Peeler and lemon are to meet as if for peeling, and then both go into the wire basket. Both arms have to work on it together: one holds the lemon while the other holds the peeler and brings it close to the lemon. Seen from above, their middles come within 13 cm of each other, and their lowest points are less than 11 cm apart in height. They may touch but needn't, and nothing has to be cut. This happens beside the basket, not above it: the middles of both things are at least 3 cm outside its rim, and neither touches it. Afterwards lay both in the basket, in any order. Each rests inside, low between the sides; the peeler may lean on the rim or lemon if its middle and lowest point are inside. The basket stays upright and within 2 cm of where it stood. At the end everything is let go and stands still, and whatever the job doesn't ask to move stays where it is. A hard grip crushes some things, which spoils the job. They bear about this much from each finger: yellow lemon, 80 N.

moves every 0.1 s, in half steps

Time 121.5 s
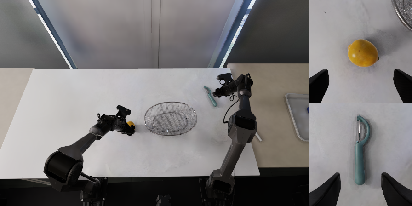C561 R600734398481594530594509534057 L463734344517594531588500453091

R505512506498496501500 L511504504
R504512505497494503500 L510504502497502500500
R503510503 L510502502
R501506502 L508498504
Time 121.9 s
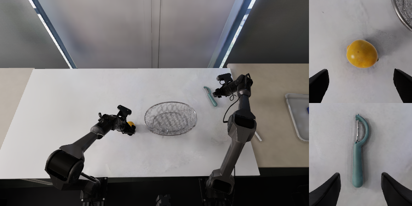C561 R601737399480594528593509535057 L463735344516594530588500452091

L507498502
L506498501
L506500501
L506500501
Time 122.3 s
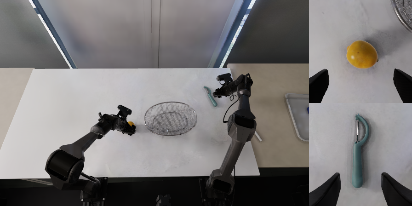C561 R601737399479594528593510535057 L463735344516594530588500452091

L506500501
L506498501
L506498501
L504498499
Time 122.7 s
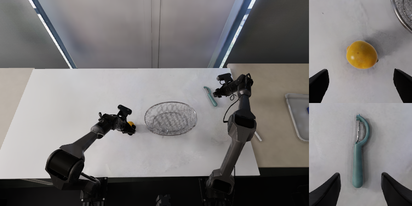C561 R601736399479594528593510536057 L463735344517594530588500452091

L504500499
L504500499
L504500499
L504500499
L504500499
L504498499
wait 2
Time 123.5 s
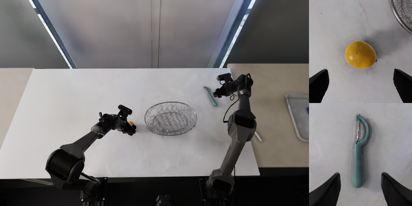C561 R601736399479594528593510536057 L464735344517594530588500452091

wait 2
R496528501496502501493 L505524509
R490556503490502500493 L508550516
R484580506486500501500 L513568525503502500500
R478590511484500503500 L514576530
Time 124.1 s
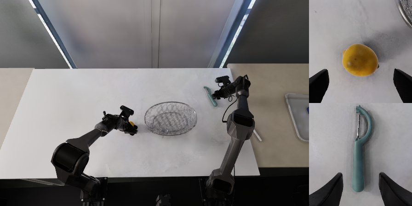C561 R600745399477595523593514535050 L465742347517594529587499451091

R480566511490500500500 L511558522
R485552510494500499500 L510550518
R489544512 L507544515
R493534514 L506538513504500499460
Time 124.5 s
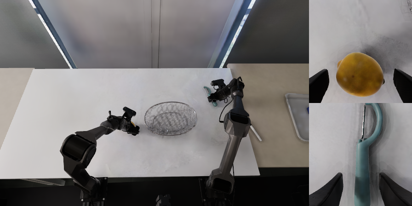C561 R597755399475595518592517535050 L467750350517594529587500451084

R494528515 L503528510504500499460
R497516513502502496460 L501516504502500499460
R498508510502502496460 L498510501502500499460
R498508507500502497465 L497510500500500500460
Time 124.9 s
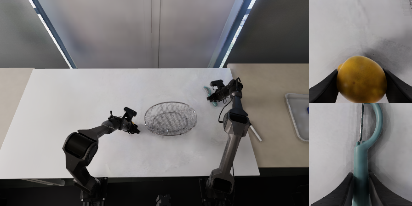C561 R597757400476595518592517535021 L468752351518594530587500450059

R499506506500502497480 L497510500500498500460
R504486502500502497480 L495490497500498500460
R505466496500502497480 L494470492
R511430491507502496490 L489432486
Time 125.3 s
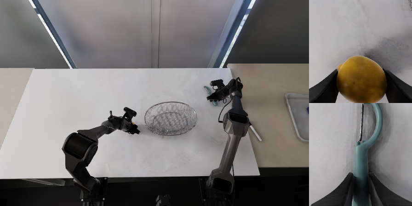C561 R597756401476595518592517535021 L468751349518594528587499451059

R517396486516502494490 L486398483
R521384485527494496490 L487388487
R523392487536486496490 L488394492
R516422494540482495490 L489422493
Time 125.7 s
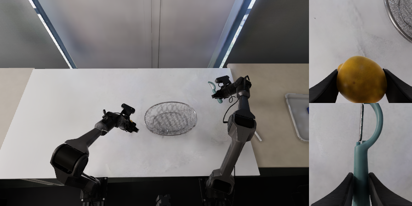C561 R599739397476593529591511540021 L467735346518594528586498450059

R511444501539484494490 L489442496
R507466505527490496490 L490466500
R504478507517496496490 L491478505
R502486506509500498490 L494484508506498501490
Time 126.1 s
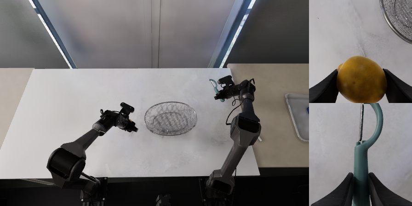C561 R600735397474589538588505547021 L467731345518595527586498449059

R502488506506502498490 L494484508506498501490
R501488504 L495484509507498499490
R504488505 L495486509507498499490
R501488504 L495486509507496499490
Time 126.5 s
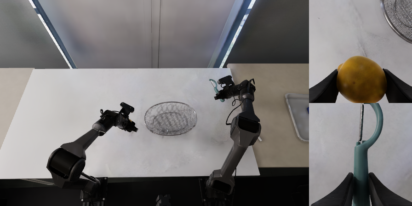C561 R600735397474589538588505547021 L466731345517595527586499449058

R504488505 L495486509506496498490
R504488505 L495486509506498498490
R502488506 L496486508506498498490
R502488506 L496486508507498499490
R504488505 L496486508507498499490
R502488506 L496486508507498499490
R501488504 L496486508506498498490
R502488506 L496486508506498498490
R502488506 L496486508506498498490
R502488506 L496486508507498499490
R501488504 L496486508507498499490
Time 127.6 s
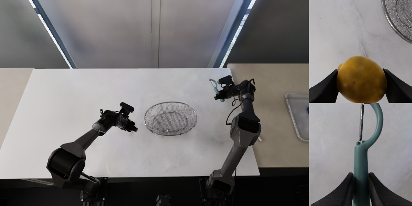C561 R600735397474589539588505547021 L466731345517595528587499450058

R501488504 L496488508
R503490503 L496488508
R501492504 L496488508
R500494503 L496488508
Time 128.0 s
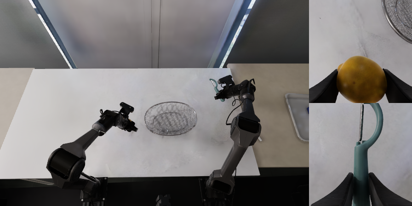C561 R600735398475588539588504547021 L466731345517595528587499450058

R501492502 L496488508
R500492503 L496490508
R500492503 L498494507
R500492503 L500496503
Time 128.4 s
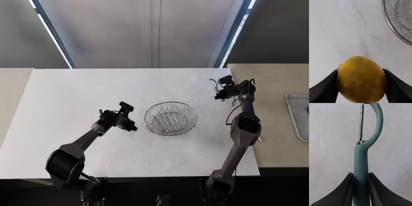C561 R600735397475588539588504547021 L466730346517594530587500451058

R500492503
R500492503
R500494503
hold
hold
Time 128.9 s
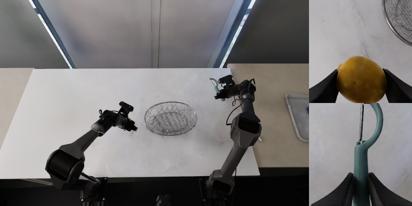C561 R601734398476588541589503546021 L466729346517594530587500451058

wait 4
R481498480498498501490 L509500492499504498490
R463498458496498501490 L521498485500506497490
R449498441494496502490 L531496477500510497490
R440498436493492501490 L538496474502512496490
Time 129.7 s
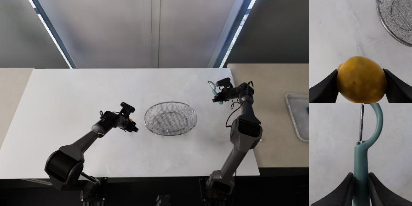C561 R595733391474589538588505547021 L468729345519593531585500448058

R440498436493492501490 L540496473501512494490
R458498455496494501490 L528498480501508494490
R459500453496494501490 L529498479501508494490
R456502446493494501490 L532498476503510495490
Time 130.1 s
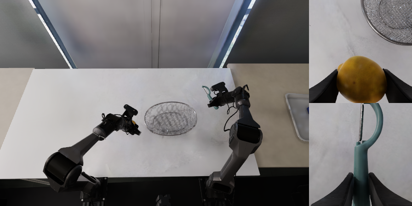C561 R587732382472590534587508549021 L472728341522593531583499444058

R450502435491494502490 L538498474503512495490
R461502452493494501490 L530500480502510493490
R459502451493494501490 L529500482502510493490
R456502446491494502490 L529498479502510493490
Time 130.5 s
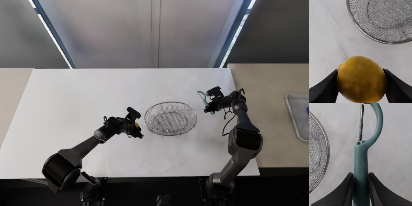C561 R579732373470591530585510552021 L477728338526591531580498440058

R448504434490494503490 L537498475503514495490
R461504449491496502490 L529498482503512495490
R460504448490494503490 L529500482503512495490
R456504443490494503490 L529500479503512495490
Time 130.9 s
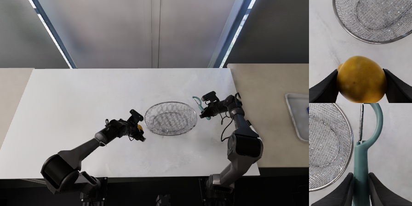C561 R572732364468591526583513555021 L481728335530590531576497435058

R447504432488492505490 L534498475505514493490
R458504446490494503490 L526498481503510495490
R457504445488494505490 L529498482503512495490
R452504438487494506490 L530498480503512495490
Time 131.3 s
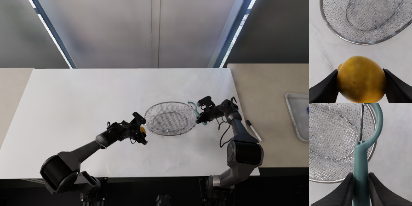C561 R565732356466592521581516557021 L485728332534589531572497431058

R443506428484492506490 L535500476505514493490
R456506443488494505490 L529500482503510495490
R456504440488494505490 L529500482505510493490
R451504434485494504490 L532498479505512493490
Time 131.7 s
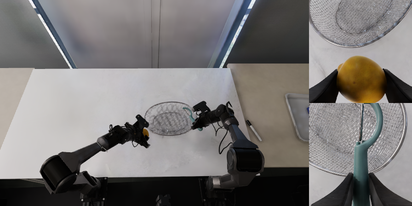C561 R557732347464592517578520559021 L489728329538587531568497427058

R442504426484492506490 L537498475505514493490
R456504443485494504490 L529498482503510495490
R456506440487494506490 L532498482506510495490
R452504436487494506490 L535500479506510495490
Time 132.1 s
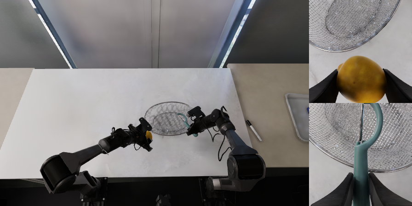C561 R550732338462592511576524561021 L494728326543585531563497423058

R442506426485494504490 L539500478506512495490
R456504443487496503490 L529500484505508496490
R456504446488496505490 L525502487503508497490
R450504443490496503490 L525504487503506497490
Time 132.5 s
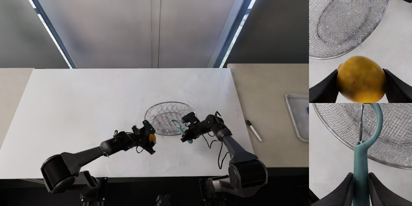C561 R542732329460591505573529562021 L498727324546583532560497420058

R440504433488494505490 L528506487503506497490
R455504449490496503490 L522508489
R453504456491498502490 L519508492
R446504456494498502490 L519508492500504500490
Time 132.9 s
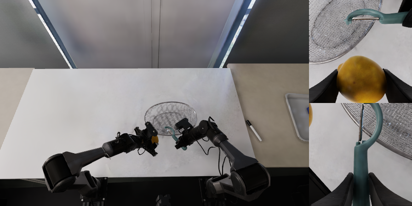C561 R533732320458591500570533563021 L501728322548582532558498419058

R454504463494498502490 L518506493
R458502475 L514504499
R462502485 L511502501
R472502492 L510500502
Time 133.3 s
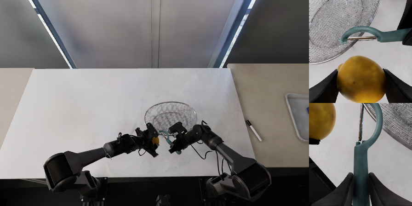C561 R526732315457590498569535563021 L502728321548582531557498418058

R485502497 L510500502
R494502502 L510500502
R497502505 L510500502
R498502504 L510500502
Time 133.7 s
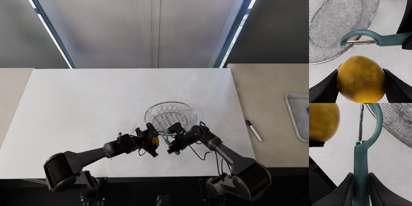C561 R525732315457590498570535562021 L502728321548582531557498418058

R498502504 L510500502
R503502526499498498490 L514500520500500500490
R508502548497496497490 L516498539501498502490
R515500568499492496490 L518496560500496503490
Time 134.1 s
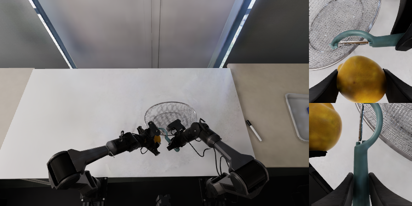C561 R525732321457590500570534562021 L504728324548582532557499418058

R521502576499488496490 L516498573498494504490
R524504571497484497490 L512500568497494505490
R526506572498482494490 L511504566495494507490
R527504574498482494490 L511504566495494507490
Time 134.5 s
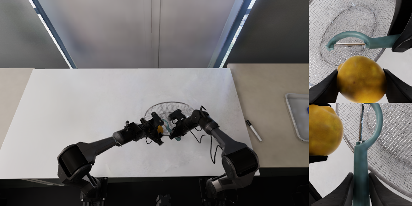C561 R527731334457590499567533566021 L508728336546582534560500420058

R526504569498482494490 L508504563495494507490
R527508571498482494490 L509506565495494507490
R526512572496482495490 L509510568495494507490
R526514569496482495490 L508512563495494507490
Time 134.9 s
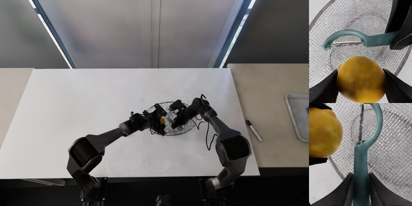C561 R530732348458591497563531571021 L511729348542584535563500423058

R526530564496482495490 L506528557496494508490
R525546559496482495490 L505544550496494508490
R522550546496484495490 L503548542496494508490
R518566529496488495490 L497558528497494505490
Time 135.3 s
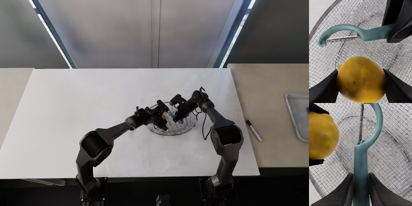C561 R532738358460591494558531575021 L512736355538586534565501424058

R515578511496490495490 L497564518498494504490
R511562504497492497490 L497544513
R510558502 L495542507
R507554499 L494540502
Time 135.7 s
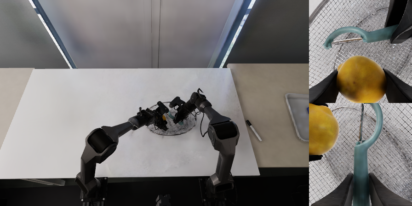C561 R533747359461592492556530577021 L513743357537586535567502425058

R506546498 L493536501
R505538496 L492530499
R505524496497500500522 L493518498500500500523
R505518493497500500522 L494510499499500498523
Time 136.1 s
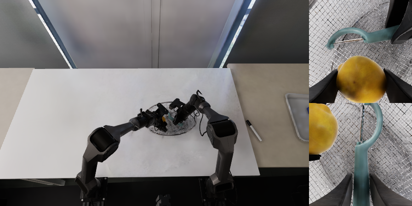C561 R533751360461592492556530577032 L513747358537586536567502425069

R505514493496498498518 L494506499499500498519
R505514493 L492508496
R513494494 L483492488
R520474496 L474476480
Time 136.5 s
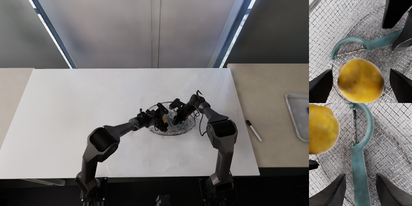C561 R534751360461592493556530577042 L513745358538585536566502425080

R537436501 L459444466
R548404502 L448420455495500504500
R552394501504500502500 L442416449494500505500
R551398499514502504500 L442420449494498505500
